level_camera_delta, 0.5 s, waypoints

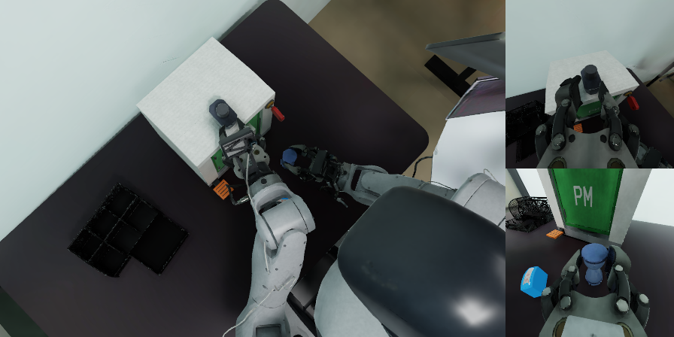R 102 1254 280, -94 4 35, 35 0 94, 44. L -47 949 276, -45 24 86, 89 1 46, 29. Camera 1334, 0 98 19, 100 0 0

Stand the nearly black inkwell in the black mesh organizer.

R501502499500499499511 L499499500499499500513
